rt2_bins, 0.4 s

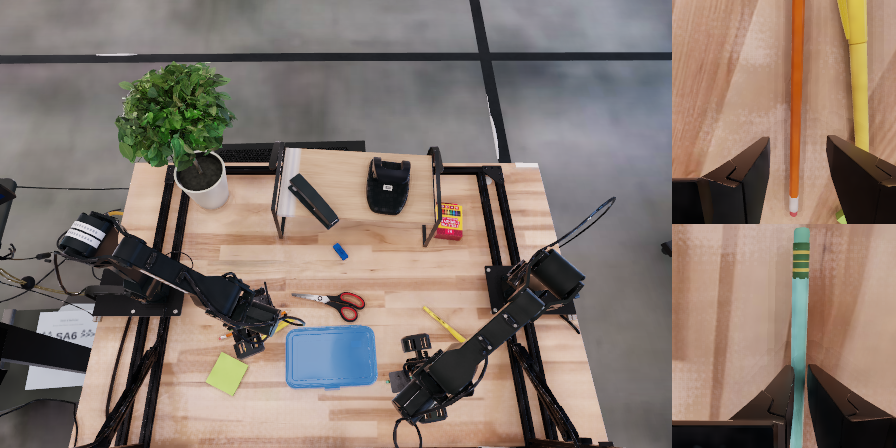R -212 -181 36, 6 8 -99, 99 15 7, 6. L -87 223 44, 0 0 -100, -93 -38 0, 29. Camera -291 14 1051, 42 -1 -91, -1 -100 1

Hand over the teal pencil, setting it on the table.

0 125 126 122 120 135 116 255 128 128 128 128 128 128 160
